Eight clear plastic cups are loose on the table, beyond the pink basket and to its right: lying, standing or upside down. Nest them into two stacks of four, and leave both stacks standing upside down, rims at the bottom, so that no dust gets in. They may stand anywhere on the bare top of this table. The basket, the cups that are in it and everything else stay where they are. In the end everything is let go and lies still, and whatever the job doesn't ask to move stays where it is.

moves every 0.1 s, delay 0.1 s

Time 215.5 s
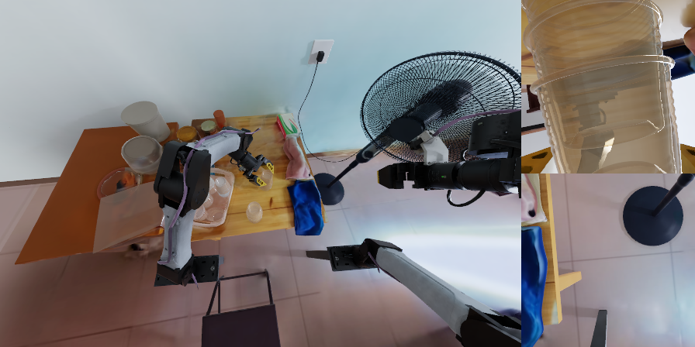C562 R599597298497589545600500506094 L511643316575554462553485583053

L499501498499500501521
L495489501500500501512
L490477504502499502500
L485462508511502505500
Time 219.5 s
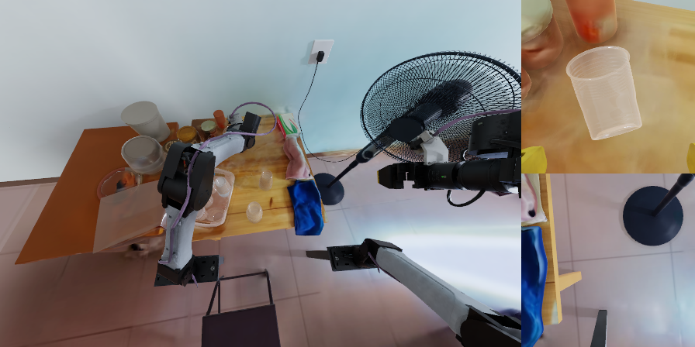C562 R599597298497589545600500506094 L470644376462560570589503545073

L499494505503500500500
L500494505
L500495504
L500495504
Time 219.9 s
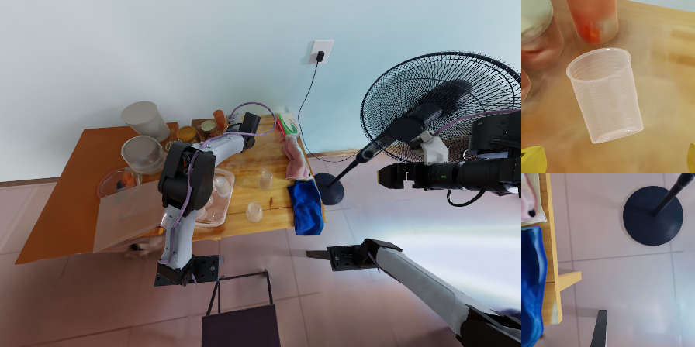C562 R599597298497589545600500506094 L470644377462560571589502546073

L500496503
L499496503
L500496503
L499496503
L499496503
L499496503
L499496503
L499496503
L499496503
L499497502
L499498501
L500498501
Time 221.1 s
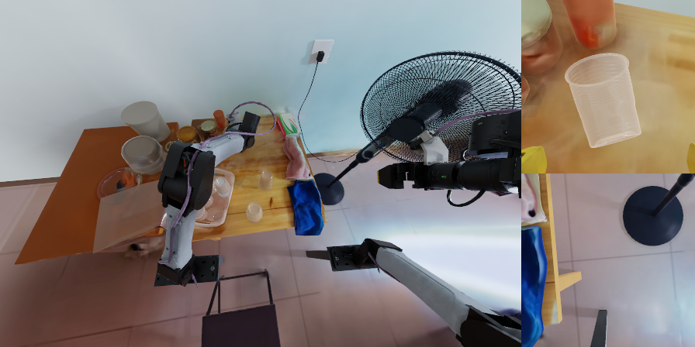C562 R599597298497589545600500506094 L470643378462559571589502545073

L500498501
L497506505
L494515510
L488526519
L483535524500498501500
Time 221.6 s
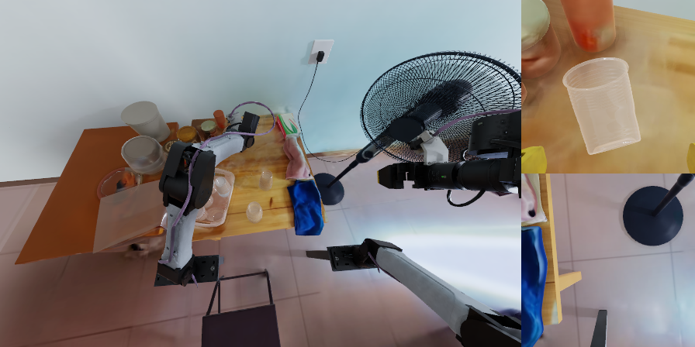C562 R599597298497589545600500506094 L469645379462558572589502546073

L485535523
L490531520
L497520514
L502512512502502498500
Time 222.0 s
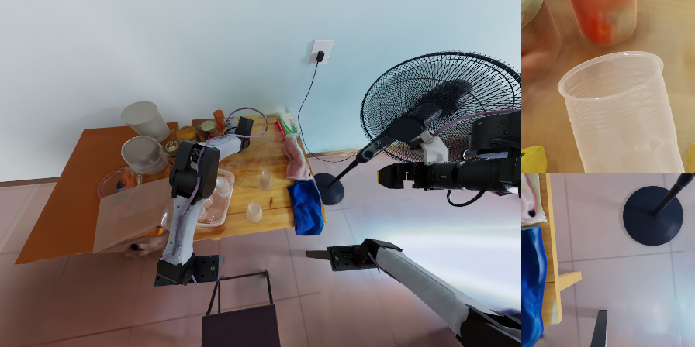C562 R599597298497589545600500506094 L462657386459559569587504548073

L503506509502502498500
L503504507502502498500
L502504505501501499495
L502504503500501499495
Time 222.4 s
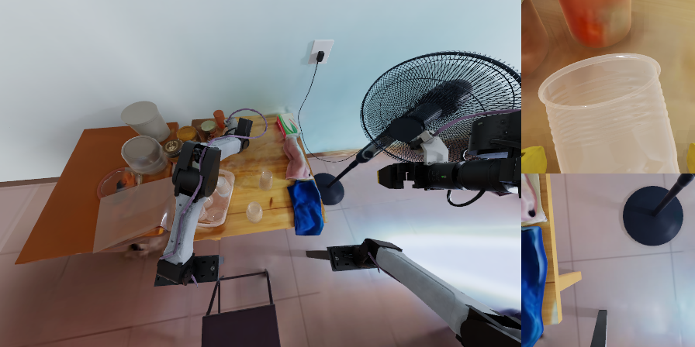C562 R599597298497589545600500506094 L462659388460558571588502548072

L502504502500501499491
L501504501500501499491
L502504500500501499491
L501504500499501500491
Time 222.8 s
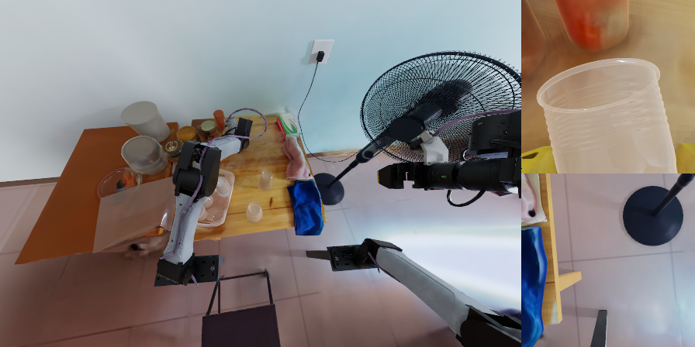C562 R599597298497589545600500506094 L462659389460557571588502548060

L501505499499501500491
L501505499499501500491
L501505499499501499491
L501505499499501499495
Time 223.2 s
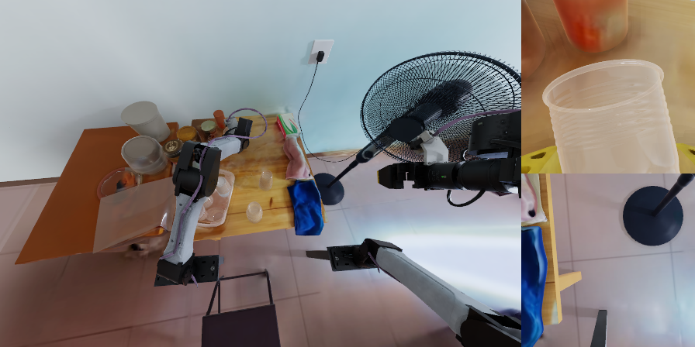C562 R599597298497589545600500506094 L462659389460557572588502547055

L501505499499501499495
L504494491497502499495
L506484484495503499506
L512469475491504495500
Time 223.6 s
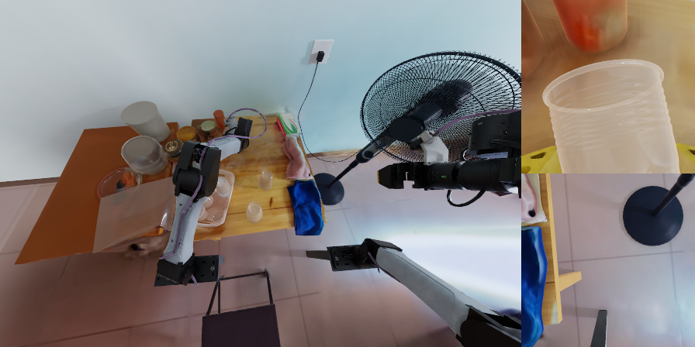C562 R599597298497589545600500506094 L462659389461558572588502547055

L518456467489505492500
L524433462487505484500
L528419458486506477500
L529416455483504471500
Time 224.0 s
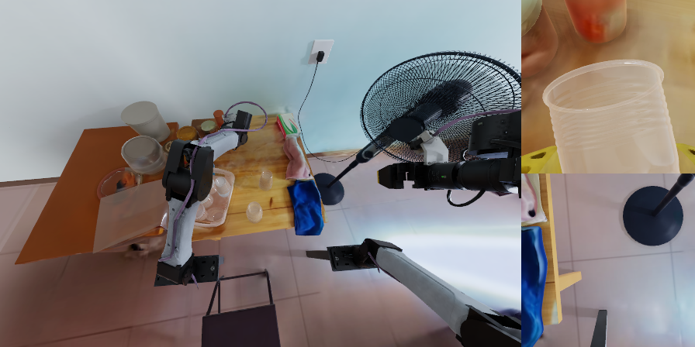C562 R599597298497589545600500506094 L465648382468568566590500544055

L527418453480502467500
L528434447477501465500
L529451441473500463500
L530465429469500463500
